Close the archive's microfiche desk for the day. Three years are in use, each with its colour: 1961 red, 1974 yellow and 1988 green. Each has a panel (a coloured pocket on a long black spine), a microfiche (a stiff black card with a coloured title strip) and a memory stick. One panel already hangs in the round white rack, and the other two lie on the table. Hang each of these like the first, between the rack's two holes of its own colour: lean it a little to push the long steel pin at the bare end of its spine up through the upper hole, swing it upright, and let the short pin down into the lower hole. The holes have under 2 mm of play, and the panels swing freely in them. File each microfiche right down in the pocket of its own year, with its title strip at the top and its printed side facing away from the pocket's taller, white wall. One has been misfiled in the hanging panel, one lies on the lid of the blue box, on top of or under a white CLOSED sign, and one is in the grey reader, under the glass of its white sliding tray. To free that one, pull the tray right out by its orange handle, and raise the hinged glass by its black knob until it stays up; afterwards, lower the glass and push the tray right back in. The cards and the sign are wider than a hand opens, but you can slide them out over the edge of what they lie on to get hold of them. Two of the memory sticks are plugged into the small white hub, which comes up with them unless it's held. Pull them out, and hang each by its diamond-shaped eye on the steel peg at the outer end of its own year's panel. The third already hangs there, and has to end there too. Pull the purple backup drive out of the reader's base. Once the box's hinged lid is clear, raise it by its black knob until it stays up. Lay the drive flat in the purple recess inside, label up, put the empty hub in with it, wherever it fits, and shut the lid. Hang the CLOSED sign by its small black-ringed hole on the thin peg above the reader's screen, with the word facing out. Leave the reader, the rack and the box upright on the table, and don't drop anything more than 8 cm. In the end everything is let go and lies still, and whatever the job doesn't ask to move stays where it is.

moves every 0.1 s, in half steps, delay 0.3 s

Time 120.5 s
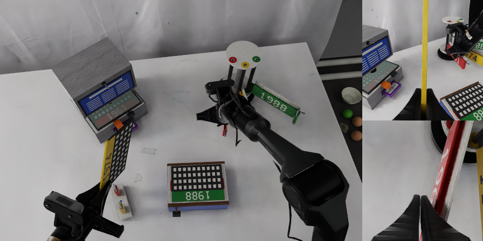C562 R526711370492589546599502514000 L458659299538529588591503459004

hold
hold
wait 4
R492480501 L503508504502504516497
R484462502 L505516507504510535497
R479444493508488497500 L506532513509518561497
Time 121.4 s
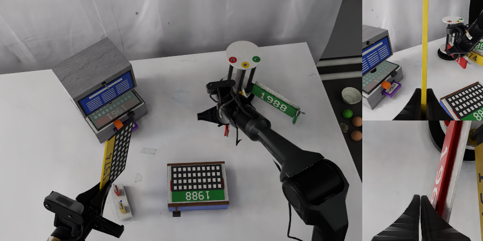C562 R527712370493589544599502512000 L458659299538529588591503459004

R476438483517476492500 L508542517510524582497
R466442466532452486500 L508546519511530592497
R459448455545434481500 L506544519513532596497
R454452448555422480500 L504544521513534596497
R448452445558418483500 L504544521513536596497
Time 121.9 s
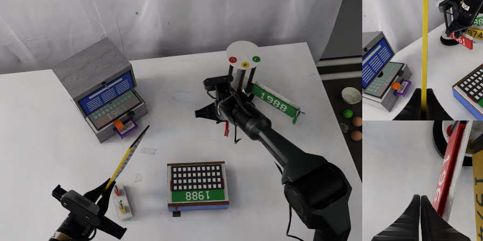C562 R524704369492588547598499518000 L459664301537537585580534451004

R445450439558416485532 L502540518511536590497
R444450431558416487532 L500536518510534584497
R443450421558418491522 L498528514506526563497
R442450412555418495500 L497520512504520549497
R443450404553420498500 L497512508503510529497
